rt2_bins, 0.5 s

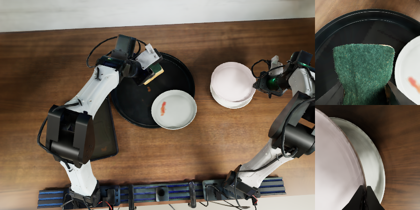R 385 -404 73, 34 24 -91, -24 -91 -33, 3. L 436 23 141, 33 -52 -79, -85 -52 -1, 42. Camera -4 13 929, 36 -2 -93, -5 -100 0

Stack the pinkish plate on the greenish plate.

0 130 125 118 128 127 128 255 128 128 128 128 128 128 255
